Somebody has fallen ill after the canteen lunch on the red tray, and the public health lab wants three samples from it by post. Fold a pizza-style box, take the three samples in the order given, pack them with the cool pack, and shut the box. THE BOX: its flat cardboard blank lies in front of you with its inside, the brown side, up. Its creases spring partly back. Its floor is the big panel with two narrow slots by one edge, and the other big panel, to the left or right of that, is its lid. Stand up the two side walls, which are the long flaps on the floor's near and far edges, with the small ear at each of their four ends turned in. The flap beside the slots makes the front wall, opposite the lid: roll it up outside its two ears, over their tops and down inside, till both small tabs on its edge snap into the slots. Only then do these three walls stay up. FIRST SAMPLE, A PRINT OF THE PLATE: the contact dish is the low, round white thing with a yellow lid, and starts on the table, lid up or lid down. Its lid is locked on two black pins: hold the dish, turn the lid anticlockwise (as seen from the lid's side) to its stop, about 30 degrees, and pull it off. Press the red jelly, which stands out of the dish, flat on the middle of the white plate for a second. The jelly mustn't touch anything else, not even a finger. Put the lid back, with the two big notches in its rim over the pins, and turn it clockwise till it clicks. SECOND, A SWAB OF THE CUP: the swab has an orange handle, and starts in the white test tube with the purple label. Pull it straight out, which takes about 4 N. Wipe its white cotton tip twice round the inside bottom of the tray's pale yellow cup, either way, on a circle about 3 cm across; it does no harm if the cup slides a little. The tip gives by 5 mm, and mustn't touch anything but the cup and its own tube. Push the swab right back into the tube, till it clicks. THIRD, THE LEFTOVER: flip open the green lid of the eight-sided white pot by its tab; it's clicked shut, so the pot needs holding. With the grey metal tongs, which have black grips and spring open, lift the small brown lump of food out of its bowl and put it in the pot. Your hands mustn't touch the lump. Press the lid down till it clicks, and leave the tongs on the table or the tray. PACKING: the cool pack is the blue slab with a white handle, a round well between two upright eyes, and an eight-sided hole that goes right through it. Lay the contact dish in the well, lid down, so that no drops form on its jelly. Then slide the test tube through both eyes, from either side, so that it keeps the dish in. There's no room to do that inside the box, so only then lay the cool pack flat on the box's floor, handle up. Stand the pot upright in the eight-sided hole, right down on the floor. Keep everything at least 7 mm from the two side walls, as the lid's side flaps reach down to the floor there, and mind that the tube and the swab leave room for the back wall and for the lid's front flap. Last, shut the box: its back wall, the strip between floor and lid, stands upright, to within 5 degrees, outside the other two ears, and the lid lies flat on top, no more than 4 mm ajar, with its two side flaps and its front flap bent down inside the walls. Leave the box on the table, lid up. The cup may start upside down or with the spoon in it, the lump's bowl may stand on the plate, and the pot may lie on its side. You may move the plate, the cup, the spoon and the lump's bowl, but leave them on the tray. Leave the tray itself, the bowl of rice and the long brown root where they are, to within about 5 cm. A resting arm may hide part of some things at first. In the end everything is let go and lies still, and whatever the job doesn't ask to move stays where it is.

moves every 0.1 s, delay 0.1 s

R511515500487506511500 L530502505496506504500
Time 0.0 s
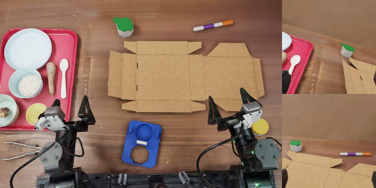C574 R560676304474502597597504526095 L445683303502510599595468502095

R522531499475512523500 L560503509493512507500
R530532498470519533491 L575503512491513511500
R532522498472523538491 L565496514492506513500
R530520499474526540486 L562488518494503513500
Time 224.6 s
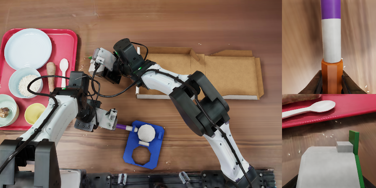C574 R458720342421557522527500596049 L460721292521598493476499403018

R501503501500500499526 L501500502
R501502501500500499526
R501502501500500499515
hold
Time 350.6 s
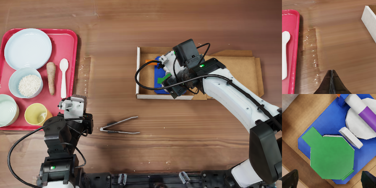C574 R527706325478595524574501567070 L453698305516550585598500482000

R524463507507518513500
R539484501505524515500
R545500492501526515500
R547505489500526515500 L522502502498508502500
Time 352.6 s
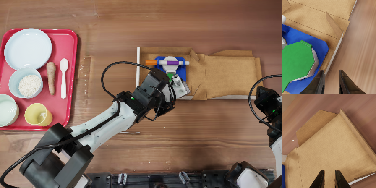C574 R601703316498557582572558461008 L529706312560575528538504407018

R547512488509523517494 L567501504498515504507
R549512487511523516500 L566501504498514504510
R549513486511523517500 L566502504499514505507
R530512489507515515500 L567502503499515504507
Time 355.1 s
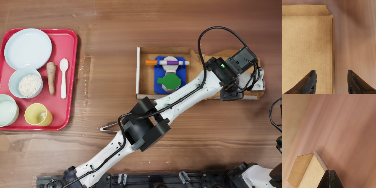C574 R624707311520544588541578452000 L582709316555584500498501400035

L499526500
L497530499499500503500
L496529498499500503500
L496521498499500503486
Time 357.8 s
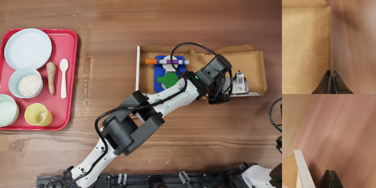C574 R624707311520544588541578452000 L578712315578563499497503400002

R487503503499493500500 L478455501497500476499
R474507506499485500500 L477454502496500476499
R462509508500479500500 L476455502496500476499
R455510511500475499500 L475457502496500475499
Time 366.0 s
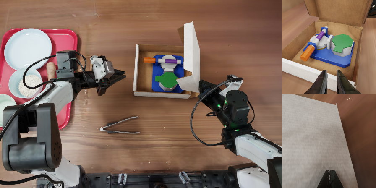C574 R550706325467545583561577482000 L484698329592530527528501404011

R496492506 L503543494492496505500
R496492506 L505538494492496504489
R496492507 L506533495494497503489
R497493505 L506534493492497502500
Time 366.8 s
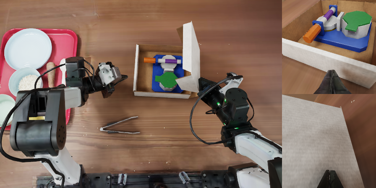C574 R550704326467544584561578483000 L485713332586537534535505406000

L505522492494499501500
L505522491494499501500
L504522491494499500500
L503519491494499500500
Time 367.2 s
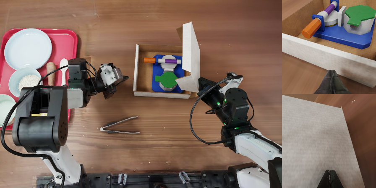C574 R549704326467544584561578483000 L486716332585539536536506407000

L503516491494500500500
L503514491494500500500
L503513491495501499500
L503513491495501499500
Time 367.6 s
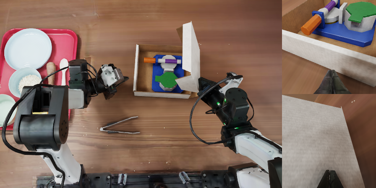C574 R549704326467544584561578483000 L486718332585539536537505407000

L503512491495501499500
L503509492496501499500
L503504495
L502502497
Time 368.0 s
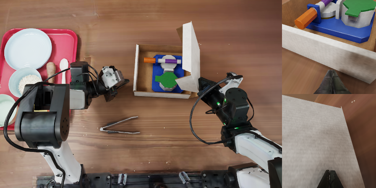C574 R549704326467544584561578483000 L486720330585541534537501407000

hold
hold
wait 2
R504505500500499496500 L503498500
R507510500499497493500 L506498500
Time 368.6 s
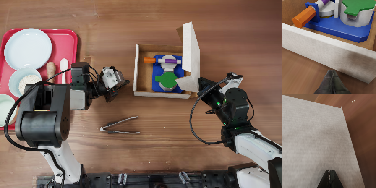C574 R549704326467544584561578483000 L487721330585541534537501407000

R512520500499499497500 L509497500
R515529499499501502500 L509497499
R513536495497501503500 L505499500
R510544487493500501500
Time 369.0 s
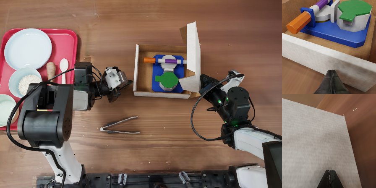C574 R552707330468539586561578487000 L490720329586539532535500406000

R503532486493499500500 L499499503
R498520486493499500500 L499499503
R494509487495497496500 L499499502
R492505489496496492500 L499499502
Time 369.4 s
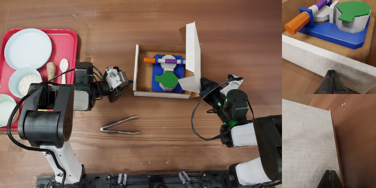C574 R553713329468542585561578484000 L490720329586540533536499407000

R488498492498493486500 L500498502
R486496495500490483500 L500497502
R489496497502491486500 L501497501
R492498498502492486500 L501496501
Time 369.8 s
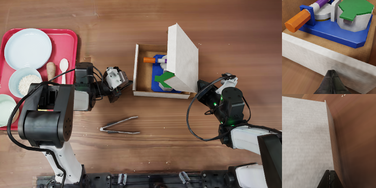C574 R549712327468550581571569486000 L490721329585541533537500407000

R493499498501493486500 L501496500
R493499498501492485500 L501496500
R493499498501492485500 L501496500
R493499499501491485500 L501497500
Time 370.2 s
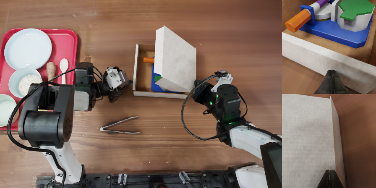C574 R547711327469553579579560490000 L490721329585541534537500407000

R492499499501491485500 L501497500
R495500499502494489500 L501498500
R498500499502496493500 L501498500
R502501499501498496500
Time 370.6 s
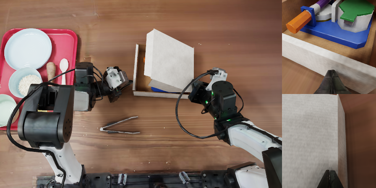C574 R544711327469557576586551497000 L490720329585541534537500407000

R502501499501499497500
R502501499
R502501499
R502501499
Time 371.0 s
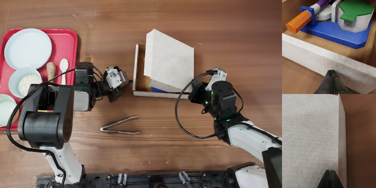C574 R544711327469557576587549498000 L490720329585541534537500407000

R502501499
R502501499
R501501499
R501502499
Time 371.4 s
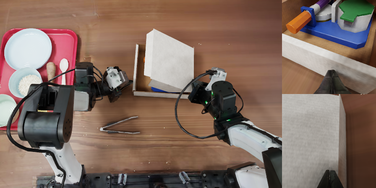C574 R544711327469557576587549499000 L490720329585541534537500407000

R501502499
R501502498
R500502498
R500502498
R500502498
R500502498
R500502498
R500502499
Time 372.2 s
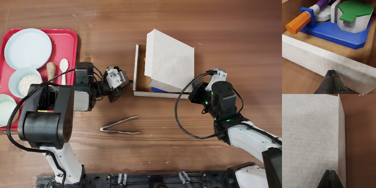C574 R545711327470557577588548499000 L490720329585540534537500407000

hold
hold
hold
R496497499499497496500 L497500501
R493492499499494492500 L494501502
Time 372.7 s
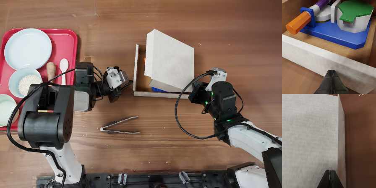C574 R545711326471557576588548498000 L490720329585540534537500407000

R490487502499492489500 L494501502
R488480507502491488500 L495501502
R480470510504494492500 L496501502
R473460511505497496500 L496501503
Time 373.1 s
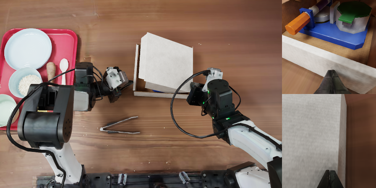C574 R542711324471565571592538502000 L490720329586540533536500407000

R474458514506500500500 L496501503
R473459516507500498500 L496501503
R470464514505498494500 L496502503
R471469513504497493500 L497502502
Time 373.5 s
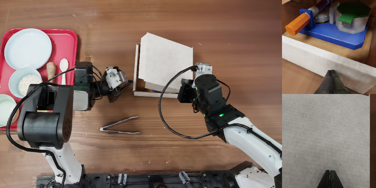C574 R532702324470565570594534509000 L490720329586539532535500406000

R480480514504497492500 L498502502
R488494512502497490500 L499502501
R490501509501495488500 L499502501
R488501510502493488500 L499502501
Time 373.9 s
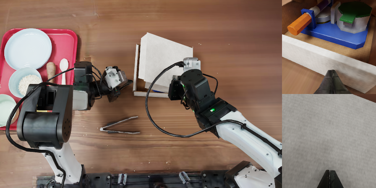C574 R525699325471567568595526514000 L489719329586539533535501406000

R489500510503492488500 L499502500
R490502510503491488500 L499502500
R491503509502491488500 L499502500
R491504509501491488500 L499502500
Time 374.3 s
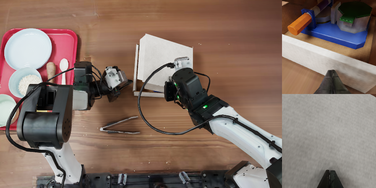C574 R523702326473570566596516523000 L489719329586540533536501407000

R493500509502493491500 L500502500
R493500509502494493500
R493500508502495494500
R493502508502495494500
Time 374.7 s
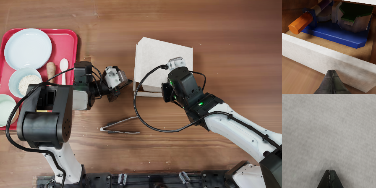C574 R521704326474573563595508530000 L489720330585540533536501407000

R493502508502495494500
R493502509502495494500
R493499510502496495500
R494496510502497497500
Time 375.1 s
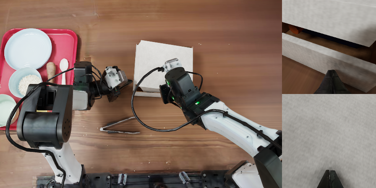C574 R521707326476575561594502534000 L489720330585540533536501407000

R494494510502498498500
R495494509
R495494508
R496494508
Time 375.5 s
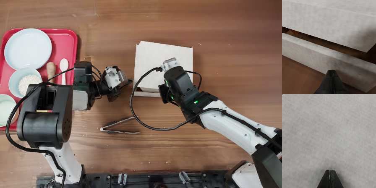C574 R520707327476575561593501536000 L489720330585540533536501407000

R497495506
R499498504
hold
hold
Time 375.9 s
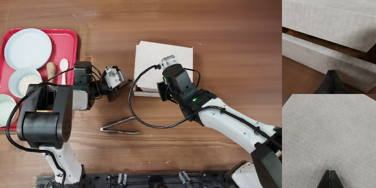C574 R519706328476575562593500537000 L489720330585540533536501407000

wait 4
R502501500
R504502500
R505503499
R507504499
R507506498
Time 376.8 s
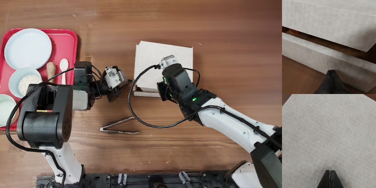C574 R519706328476575562593499537000 L489720330585540533536501407000

R509507497
R509508496
R509509495
R507507495
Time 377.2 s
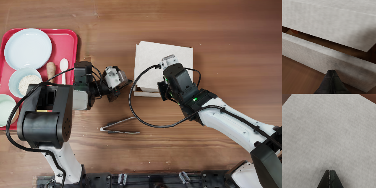C574 R519706329476574563593499537000 L489720330585540533536501407000

R507507496
R507507495
R507507495
R504505496
R501501498
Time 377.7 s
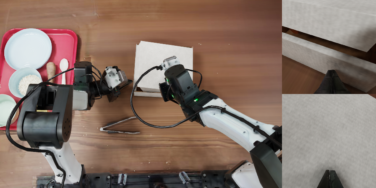C574 R521708328477575562593498537000 L489720330585540533536501407000

hold
R500498499
R500498499
R500497500
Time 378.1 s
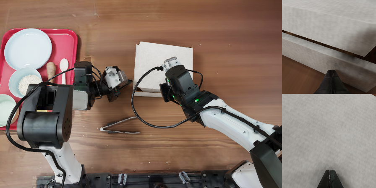C574 R521708328476575562593499537000 L489720330585540533536501407000

R500498500
hold
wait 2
L495489505
L491478510
